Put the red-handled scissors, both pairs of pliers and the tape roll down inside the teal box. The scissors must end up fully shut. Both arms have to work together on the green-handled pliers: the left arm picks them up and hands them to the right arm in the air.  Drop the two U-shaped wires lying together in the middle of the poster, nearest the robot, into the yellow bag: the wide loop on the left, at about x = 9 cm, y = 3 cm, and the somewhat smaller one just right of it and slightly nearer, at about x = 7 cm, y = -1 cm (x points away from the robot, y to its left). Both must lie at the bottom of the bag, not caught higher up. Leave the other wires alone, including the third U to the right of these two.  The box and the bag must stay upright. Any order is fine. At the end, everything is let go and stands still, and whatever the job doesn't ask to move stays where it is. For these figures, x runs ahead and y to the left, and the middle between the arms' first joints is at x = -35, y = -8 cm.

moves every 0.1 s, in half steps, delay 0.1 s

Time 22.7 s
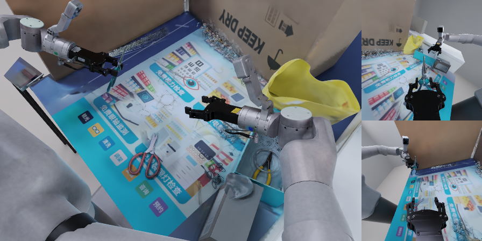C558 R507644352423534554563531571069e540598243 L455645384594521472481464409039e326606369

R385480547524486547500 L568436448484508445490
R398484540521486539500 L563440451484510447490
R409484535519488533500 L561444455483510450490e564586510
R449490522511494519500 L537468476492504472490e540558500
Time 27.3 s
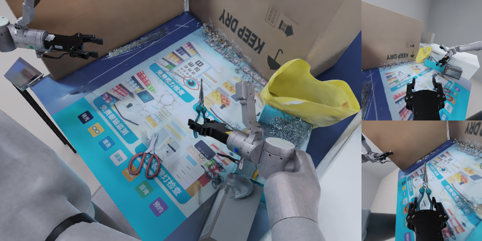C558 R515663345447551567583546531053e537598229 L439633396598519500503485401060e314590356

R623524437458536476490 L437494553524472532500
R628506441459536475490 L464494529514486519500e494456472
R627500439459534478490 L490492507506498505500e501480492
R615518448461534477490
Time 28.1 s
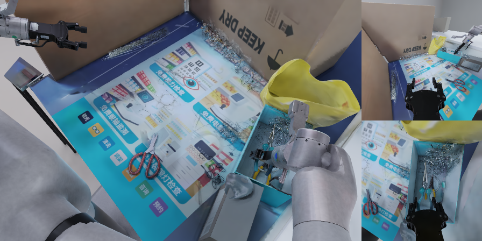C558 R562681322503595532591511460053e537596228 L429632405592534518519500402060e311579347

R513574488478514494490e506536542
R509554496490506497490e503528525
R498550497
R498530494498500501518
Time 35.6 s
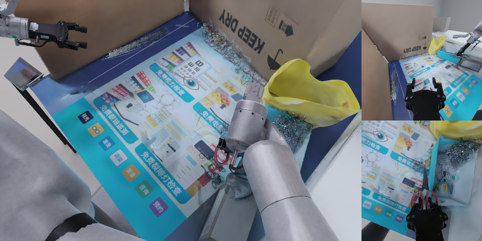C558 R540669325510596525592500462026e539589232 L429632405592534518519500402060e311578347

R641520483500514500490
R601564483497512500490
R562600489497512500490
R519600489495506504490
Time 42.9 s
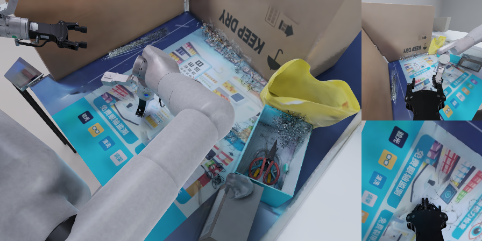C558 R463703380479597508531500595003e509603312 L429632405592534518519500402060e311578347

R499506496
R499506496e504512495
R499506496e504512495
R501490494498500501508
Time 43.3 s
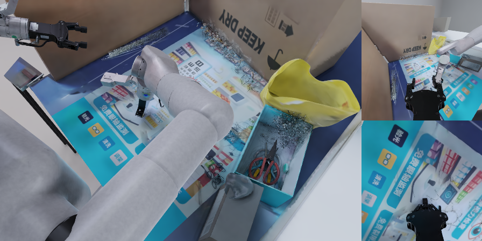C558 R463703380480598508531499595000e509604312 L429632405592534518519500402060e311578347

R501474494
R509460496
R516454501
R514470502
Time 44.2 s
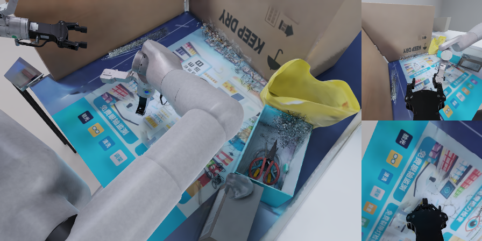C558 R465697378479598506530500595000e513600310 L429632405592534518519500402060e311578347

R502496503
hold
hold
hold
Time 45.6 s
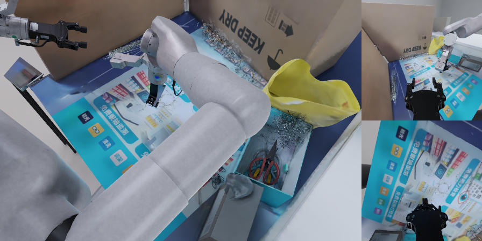C558 R480677373487599502542504591000e520586304 L429632405592534518519500402060e311578347

R594432486503520490500
R602434487507522492500
R612436487510522493500
R623442489512526493500
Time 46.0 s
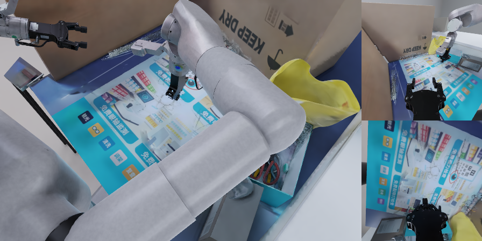C558 R499664370493599507554498584000e528579294 L429632405592534518519500402060e311578347

R629446490512528493500
R635454491515530494500
R638458493519532496500
R641466496523534498500
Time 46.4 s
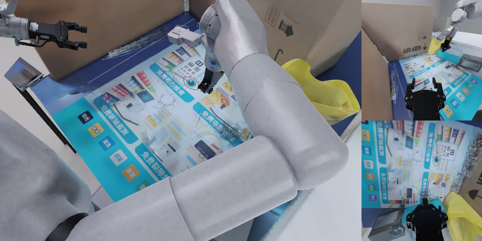C558 R524654369499598518569488571000e534575280 L429632405592534518519500402060e311578347

R640472499524534499500
R636484500524536502500
R636490500526538501500
R630498501527538503500
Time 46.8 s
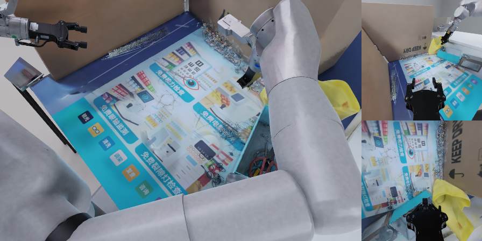C558 R553647370507593535584476548000e539578269 L429632405592534518519500402060e311578347

R624504503526536505500
R615514505525536507500
R609516507525536507500
R595520507525532507500
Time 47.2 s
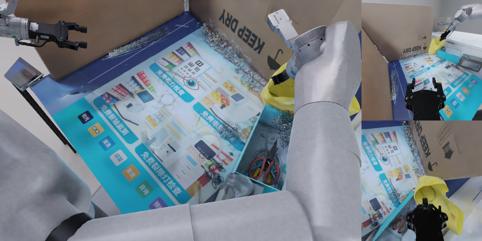C558 R578646372515584551594471519000e540585265 L429632405592534518519500402060e311578347

R586522509523530508500
R572524507519526509500
R559524509516522505500
R528518507508510504518
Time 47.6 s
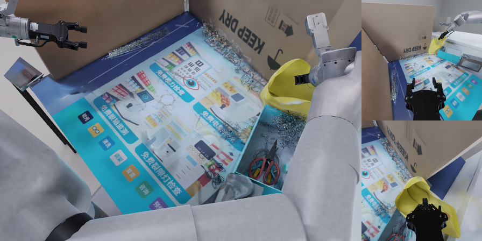C558 R595648375524576561597474494000e541591266 L429632405592534518519500402060e311578347

R504514502500502503518
R497504502500500500512
R498504501
R499506498
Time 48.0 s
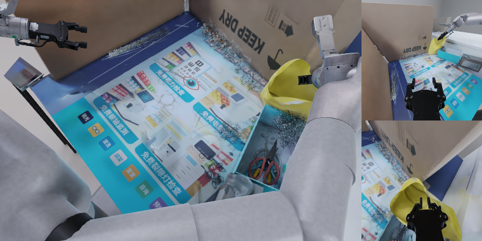C558 R597649375525574562597476491017e540593267 L429632405592534518519500402060e311578347

R499506498
hold
hold
hold
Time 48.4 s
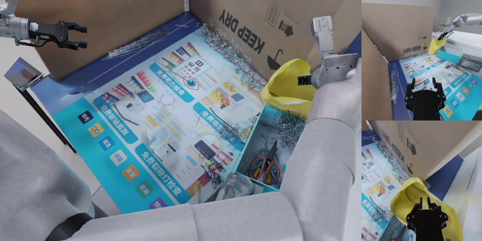C558 R597650375524575562597476491017e540593266 L429632405592534518519500402060e311578347

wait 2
R466484498498504501500
R433468497496506505500
R392472505496506508500
R374486508496512508500
R358516510493510510500
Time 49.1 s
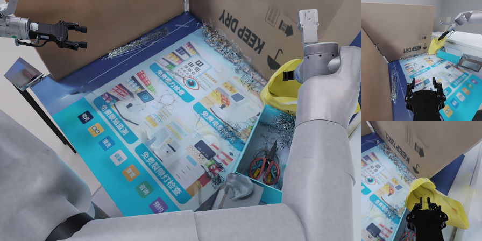C558 R582646375526577558597479484017e541594262 L429632405592534518519500402060e311578347

R359534511493510510500
R357542515493510510500
R353546516491510511500
R355548515493510510500
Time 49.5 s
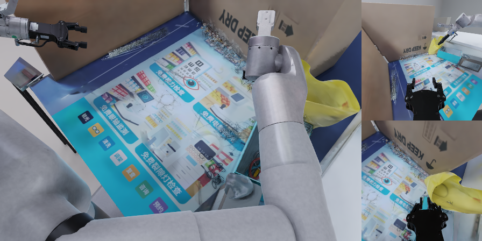C558 R555651376527582550595485474017e540602265 L429632405592534518519500402060e311578347

R356548516494508509500e485516548
R361552513493508510500e483510555
R366550514493510508500
R367552515494510509500
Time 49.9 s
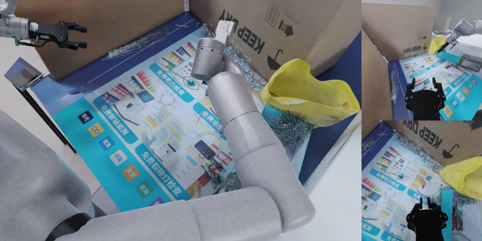C558 R528661378526586544593490465017e536607275 L429632405592534518519500402060e311578347

R362562512493510510500
R365566509493510510500e459518572
R363568509493508510500e454510573
R374562511493510508500
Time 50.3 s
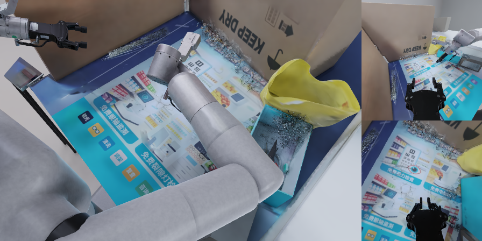C558 R502674380523590537590495456017e528613288 L429632405592534518519500402060e311578347

R372562512493510508500
R371568510493510508500
R373566509493510508500
R383560506493508508500
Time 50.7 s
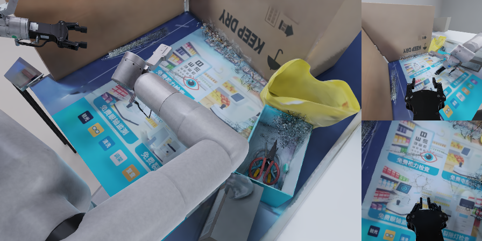C558 R478687382521593531585498447017e516616302 L429632405592534518519500402060e311578347

R396554504495506506500
R440530502496504505500
R477510499
hold
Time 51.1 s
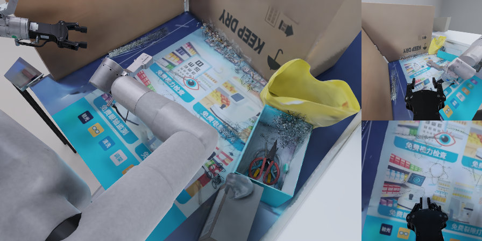C558 R462696382518595527583500444017e504620309 L429632405592534518519500402060e311578347

hold
hold
R504512509497512502500
R510524517493526508500
R509526518493528508500
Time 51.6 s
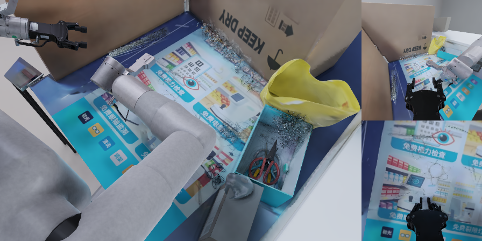C558 R463697384518595524579500438017e503621310 L429632405592534518519500402060e311578347

R506524515494524505500
R502518509495514504500
R498512504
R496510501
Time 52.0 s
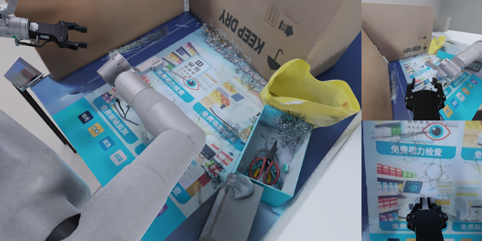C558 R465702386518597517569500428017e498622311 L429632405592534518519500402060e311578347

R497508500
R500508500500498500495
R500508500500500500495e492516493
R500510500500500500495e492518493
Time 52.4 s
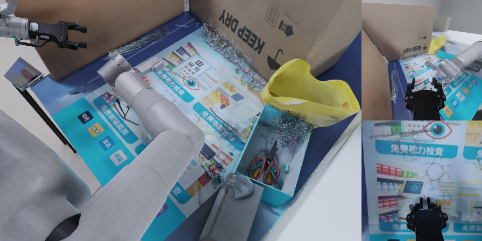C558 R464702387518597518569500428015e497623311 L429632405592534518519500402060e311578347

R496512495498500501495
R496512495498500501495
R496512495498500501495
R496510495500498500495
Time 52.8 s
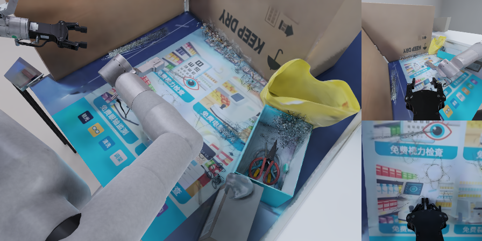C558 R465703387518597518569500428005e497625311 L429632405592534518519500402060e311578347

R495508496
R496490495497488500500
R498474494497476500500
R509462496502472499500
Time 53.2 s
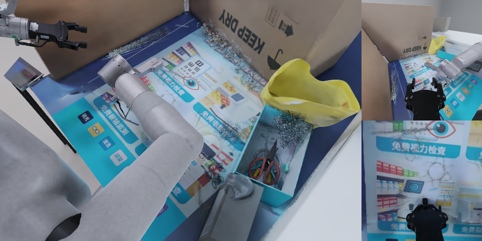C558 R464702386516597518574500432000e498624310 L429632405592534518519500402060e311578347

R519460496502472499500
R516476498502484499500
R510488503
R504496502
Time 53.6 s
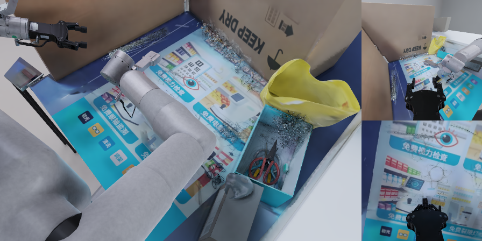C558 R465697385514597520583500444000e503622309 L429632405592534518519500402060e311578347

R504498502
R504498502
R502498503
hold
hold
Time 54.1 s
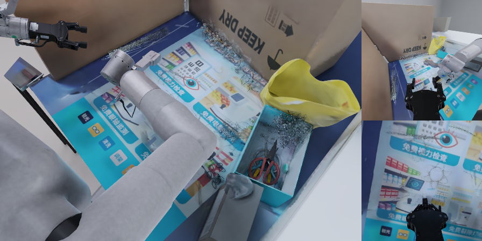C558 R466697385514597521583500444000e504621309 L429632405592534518519500402060e311578347

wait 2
R524488495498486494500
R546476489495470486500
R569464486494462482500
R577458486496458481500
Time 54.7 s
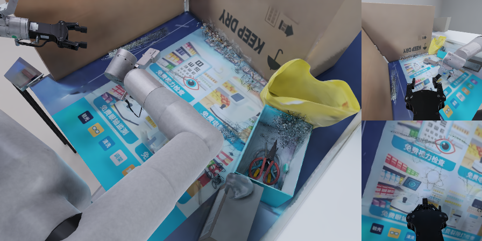C558 R471694384517596521590493458000e508618307 L429632405592534518519500402060e311578347

R588450485497454480500
R597444483497452480500
R604436483500454480500e571416458
R609432482502456479500e567412449
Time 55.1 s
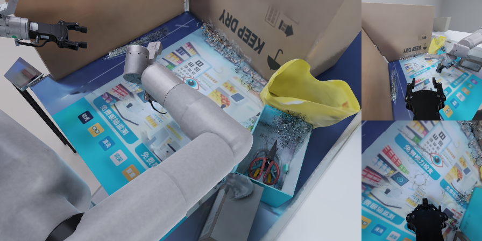C558 R488684380521594525598480492000e520608301 L429632405592534518519500402060e311578347

R620424484503460478500
R619426483504464482500
R617428481505470486500
R616430479507474490500e545444413
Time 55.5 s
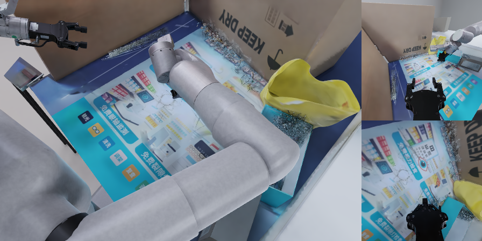C558 R510670378525590535592466521000e532595288 L429632405592534518519500402060e311578347

R617434481510482490500e536428417
R627430481512486489500
R628434485514496492500
R624442486514502495500
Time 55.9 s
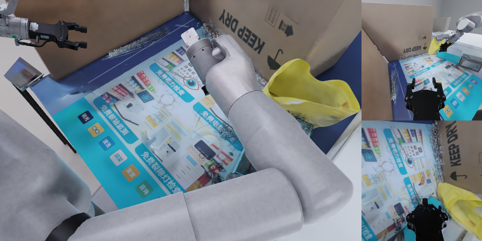C558 R533658375525586545586459531000e539585272 L429632405592534518519500402060e311578347

R623452489515508497500
R622458490516514498500
R616472492516520498500
R612478494517524500500
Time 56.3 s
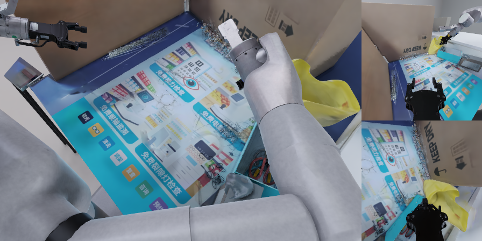C558 R557648374529580553586454522000e540581262 L429632405592534518519500402060e311578347

R605492495517528503500
R602500494517532503500
R594508496514532502500
R588514498512532503500
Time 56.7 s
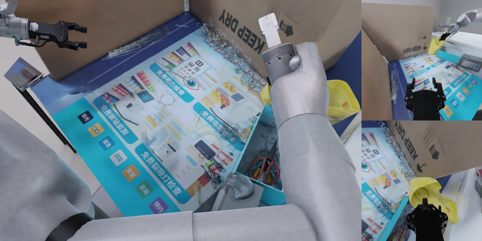C558 R579645373540573556588453498000e541584260 L429632405592534518519500402060e311578347

R576518502512530503500
R567520503512530503500
R557522503510526503500
R548522505507522502500
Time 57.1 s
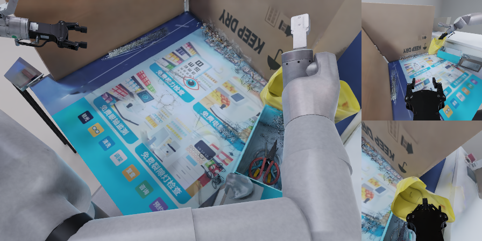C558 R595647373551568552586456473000e541588263 L429632405592534518519500402060e311578347

R524516502502512503518
R504510502501504502518
R497504502500500500513
R496506501
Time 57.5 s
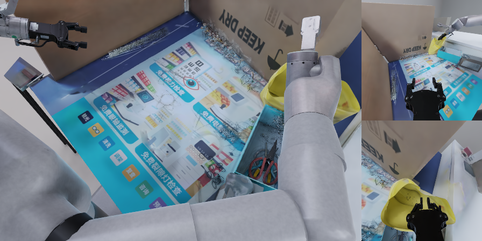C558 R601649373555567550584457466016e540590266 L429632405592534518519500402060e311578347

R496504501
R496504501
R497504500
hold
